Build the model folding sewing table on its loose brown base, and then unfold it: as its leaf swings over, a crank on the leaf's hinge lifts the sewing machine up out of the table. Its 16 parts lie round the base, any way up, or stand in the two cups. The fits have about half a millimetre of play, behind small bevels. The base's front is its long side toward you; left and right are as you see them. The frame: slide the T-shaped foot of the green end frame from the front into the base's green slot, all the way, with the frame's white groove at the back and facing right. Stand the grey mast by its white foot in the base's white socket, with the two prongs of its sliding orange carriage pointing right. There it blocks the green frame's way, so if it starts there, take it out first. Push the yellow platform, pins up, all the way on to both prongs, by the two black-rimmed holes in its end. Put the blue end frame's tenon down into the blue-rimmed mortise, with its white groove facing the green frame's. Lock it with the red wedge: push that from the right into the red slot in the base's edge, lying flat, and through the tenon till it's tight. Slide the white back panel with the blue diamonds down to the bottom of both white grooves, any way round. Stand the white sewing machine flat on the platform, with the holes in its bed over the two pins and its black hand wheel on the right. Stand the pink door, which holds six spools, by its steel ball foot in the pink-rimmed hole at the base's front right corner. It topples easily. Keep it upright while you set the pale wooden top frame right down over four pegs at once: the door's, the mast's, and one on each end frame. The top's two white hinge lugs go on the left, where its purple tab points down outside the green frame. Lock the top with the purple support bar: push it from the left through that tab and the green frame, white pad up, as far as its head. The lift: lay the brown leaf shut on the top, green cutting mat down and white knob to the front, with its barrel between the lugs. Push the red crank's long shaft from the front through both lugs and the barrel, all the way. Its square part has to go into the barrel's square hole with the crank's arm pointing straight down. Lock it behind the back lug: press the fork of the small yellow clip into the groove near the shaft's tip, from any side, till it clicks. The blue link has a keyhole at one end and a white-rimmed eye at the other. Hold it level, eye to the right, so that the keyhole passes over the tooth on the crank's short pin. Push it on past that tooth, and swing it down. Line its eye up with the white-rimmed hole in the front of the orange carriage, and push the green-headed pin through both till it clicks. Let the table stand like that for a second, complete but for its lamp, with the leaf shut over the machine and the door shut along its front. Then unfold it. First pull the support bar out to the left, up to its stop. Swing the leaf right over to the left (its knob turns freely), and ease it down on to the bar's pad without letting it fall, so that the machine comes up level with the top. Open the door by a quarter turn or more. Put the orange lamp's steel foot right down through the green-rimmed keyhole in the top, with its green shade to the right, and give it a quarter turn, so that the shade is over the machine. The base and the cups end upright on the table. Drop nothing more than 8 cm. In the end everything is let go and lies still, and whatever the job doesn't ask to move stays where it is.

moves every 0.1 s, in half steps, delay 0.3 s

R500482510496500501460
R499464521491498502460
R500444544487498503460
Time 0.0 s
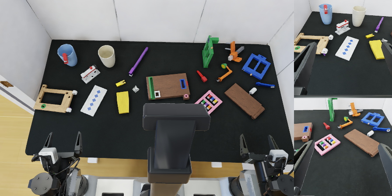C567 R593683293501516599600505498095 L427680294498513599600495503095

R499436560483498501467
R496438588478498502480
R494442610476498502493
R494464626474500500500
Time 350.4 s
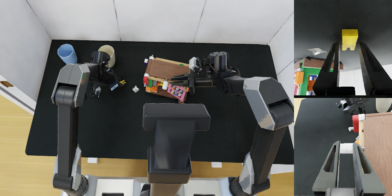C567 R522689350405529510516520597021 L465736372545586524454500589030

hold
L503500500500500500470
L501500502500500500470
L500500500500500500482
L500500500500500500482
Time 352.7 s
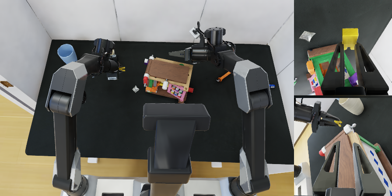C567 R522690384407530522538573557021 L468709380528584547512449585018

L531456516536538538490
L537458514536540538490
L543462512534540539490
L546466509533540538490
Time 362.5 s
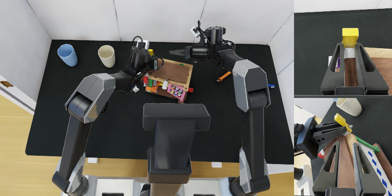C567 R522690385407530523538573557021 L502698387532549581595480475018

L500512497
L500512497
L500512497
L500512497
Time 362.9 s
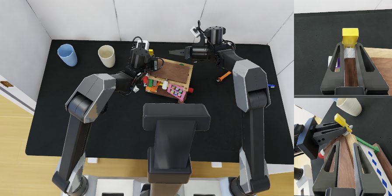C567 R522690385407530523538573557021 L502698387531549581595480476018

L500510497
L500510497
L500508497
L500508497
L500504500
hold
L502506499
L502508499
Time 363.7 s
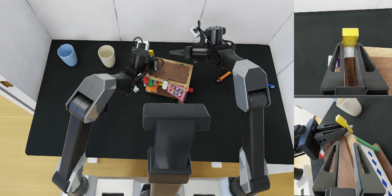C567 R522690385407530523538573557021 L502699387531549581595480476018

L502512499
L502514499
L502514499
L502514499
L502512499
L502514499
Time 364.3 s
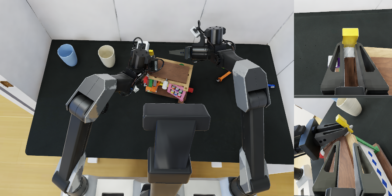C567 R522690385407530523538573557021 L502699387531549582595480476018

L502512499
L502512499
L500512497
L500512497
L502512499
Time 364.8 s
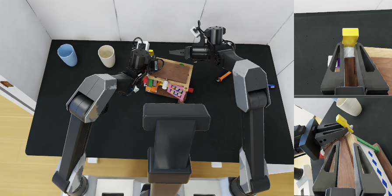C567 R522690385407530523538573557021 L502699387531549582595480476018

L502512499
L500512497
L500512497
L500512497
L502512499498500501514
L502510499498500501509
L500510497498500501506
L500502497
L500502497
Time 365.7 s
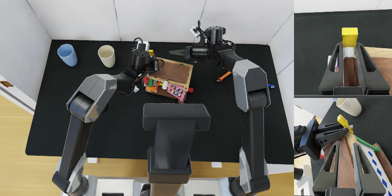C567 R522690385407530523538573557021 L502700387531549582595480476027

L500502497
L500502497
L500502497
L497496487
L492488478
L491484473
L491484476
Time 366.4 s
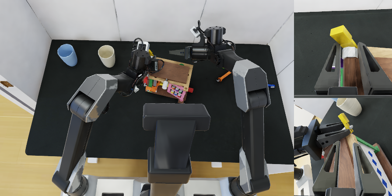C567 R522690385407530523538573557021 L502699386531549582595480476027

L492484481
L493484485
L493486495
L495484497
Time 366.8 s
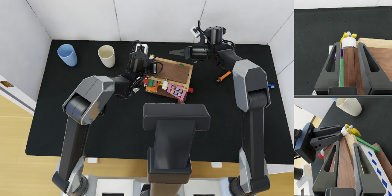C567 R522690385407530523538573557021 L501698381531550581595480475027

L493480495
L492478493
L492476496
L494476502505498496500
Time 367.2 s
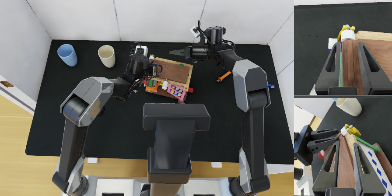C567 R522690385407530523538573557021 L500698379531552580595481475027

L495476507506498495500
L495476509506496495500
L496478511506496495500
L496478511507496497500
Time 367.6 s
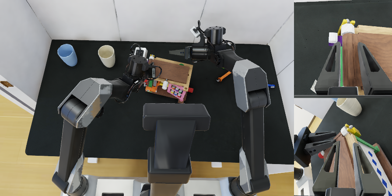C567 R522690385407530523538573557021 L500698377531552579595481475027

L496478511506498498500
L498482510
L499484506
L498490504
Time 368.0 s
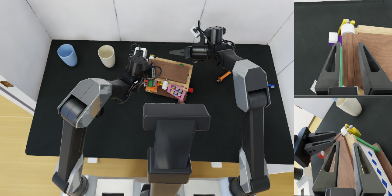C567 R522690385407530523538573557021 L500697378532551580595480475027

L500494503
hold
hold
hold
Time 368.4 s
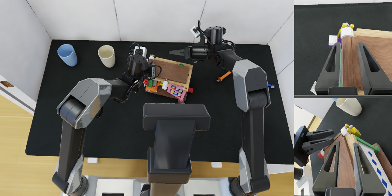C567 R522690385407530523538573557021 L499696378532551580595480475027

hold
R510516510491508495511
R522530518484518490511
R539536525477530485505
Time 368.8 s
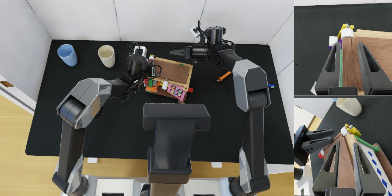C567 R522690385407530523538573557021 L499696378532550580595480475027

R548540528474536480500
R564536525467544475500
R577526522466550474500
R587512515470550475500
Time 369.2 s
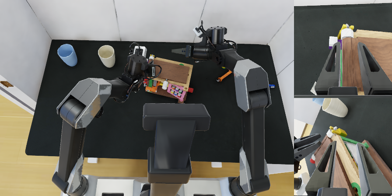C567 R529696390417544535555575536032 L499696378532550580595480475027

R590510507471552474500
R596512497470554473500
R595514490473552473500
R598518485475552472500
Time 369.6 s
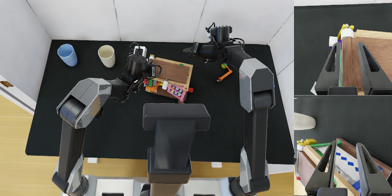C567 R549702393449571549576563488032 L499696378532550580595480475027

R602522480476554470500
R604528475479554468500
R604532470479554468500
R604536463482554465500
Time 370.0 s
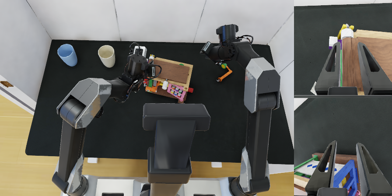C567 R567706391481585548576544452032 L499696378532550580595480475027

R604538463485552463500
R600544458487550462500
R601548457487550459500
R600548455492548455500
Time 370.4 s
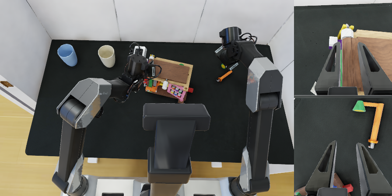C567 R589711385522589539557521421032 L499696378532550580595480475027

R598548456495546453500
R591550457498540453500
R585550459498534453500
R574550464499526460500
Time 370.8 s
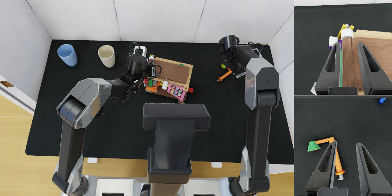C567 R613719376565573519525504403032 L499696378532550580595480475027

R566550470501520466500
R552540481501512479500
R538532490498506491500
R519516495
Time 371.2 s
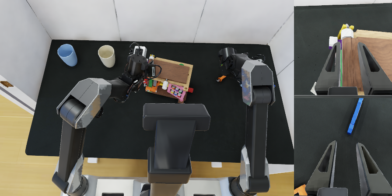C567 R626726370584553508508501400032 L499696378532550580595480475027

R506504498
hold
hold
hold
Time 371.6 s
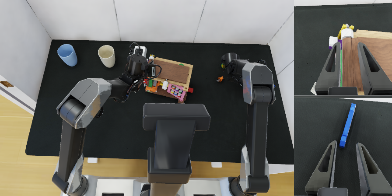C567 R631730369586550505505501400032 L499696378532550580595480475027

R514512501
R527520501
R526518497
R522516495
R517514499
R517514499
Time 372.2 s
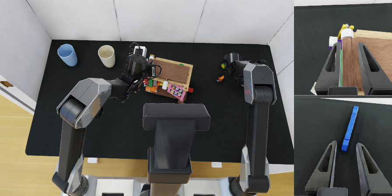C567 R635732369587549505505501400032 L499696378532550580595480475027

R516514497
R512512498
R512512498
R513512500
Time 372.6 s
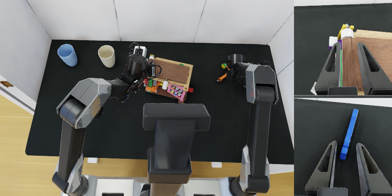C567 R638734370587549505505501400032 L499696378532550580595480475027

R514512499
R509508498
R503506497
R499504498
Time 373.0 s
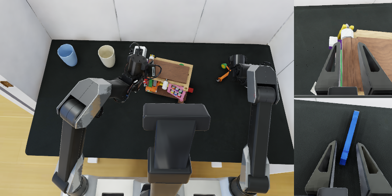C567 R640735370587549505505501400032 L499696378532550580595480475027

hold
R499504498
hold
R500502500498500501469
R500502500500500500469
R500502500500500500483
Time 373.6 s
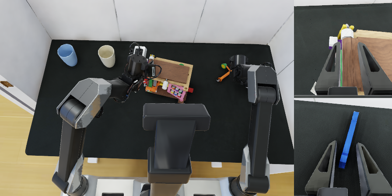C567 R640735370587550505505501400032 L499696378532550580595480475027

R500500500500500500493
R500500500500500500493
R500500500500500500493
hold
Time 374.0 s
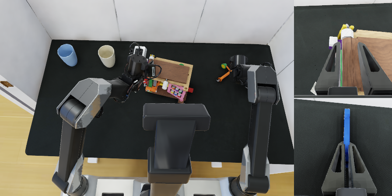C567 R640736369587550505505500400008 L499696378532550580595480475027

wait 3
R500500497500496500493
R500500497500492500493
R499500493500492500493
R501500492500492500493
R501500492500492500493
R501500492498494501493
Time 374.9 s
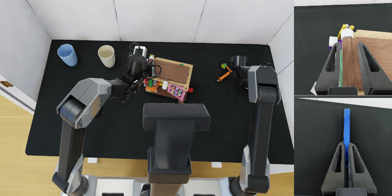C567 R640736369586549509510501401008 L499696378532550580595480475027

R501500494
R502500496
hold
hold
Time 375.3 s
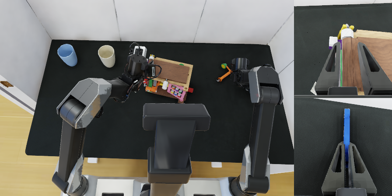C567 R640736368586550512513501401008 L499696378532550580595480475027

hold
hold
hold
R500500500500500500517
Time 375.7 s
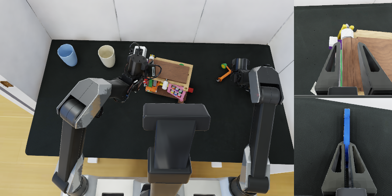C567 R640736368586550512513500401008 L499696378532550580595480475027

R500500500500500500517
R500498500500500500512
hold
hold
hold
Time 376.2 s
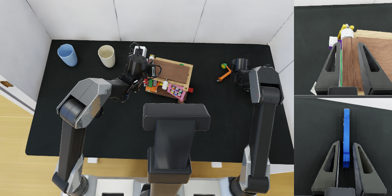C567 R640736368586550512513500401023 L499696378532550580595480475027

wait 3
R487494500
R474488500502498499500
R466480499
R459474500
R465478498
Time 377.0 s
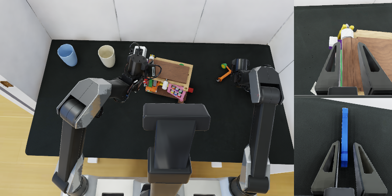C567 R639736367586550511513499401023 L499696378532550580595480475027

R470482498
R483488501
R493492503
R498496501
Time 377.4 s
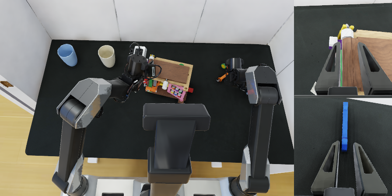C567 R632732366586550512514499401023 L499696378532550580595480475027

hold
hold
R498496501
hold
